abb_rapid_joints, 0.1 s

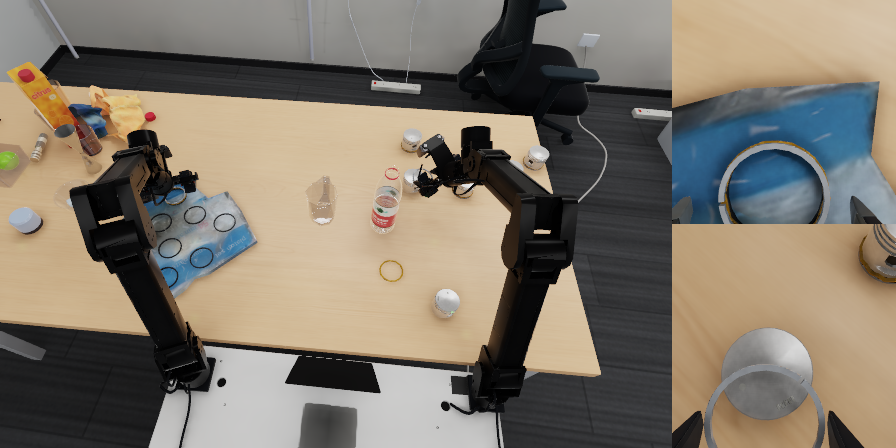R joints 5 117 90 -26 -24 -32, 510 -199 72, 48 45 -76, 68 -73 -1, 57. L joints 22 114 83 -33 1 0, 440 473 38, 39 15 -91, 36 -93 0, 72. Camera -158 1 867, 54 3 -84, 6 -100 1
T_ROB_R: MoveAbsJ [5.4,117.1,89.7,-25.7,-23.7,-31.6], vmax, fine, tool0;
T_ROB_R: g_MoveTo 56.7;
T_ROB_L: MoveAbsJ [21.9,113.5,83.5,-32.7,0.7,-0.3], vmax, fine, tool0;
T_ROB_L: g_MoveTo 72.2;

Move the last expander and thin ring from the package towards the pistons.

T_ROB_R: MoveAbsJ [5.8,118.1,91.3,-25.3,-24.2,-31.4], vmax, fine, tool0;
T_ROB_R: g_MoveTo 45.0;
T_ROB_L: MoveAbsJ [21.8,114.0,83.2,-31.6,0.8,-0.2], vmax, fine, tool0;
T_ROB_L: g_MoveTo 72.4;
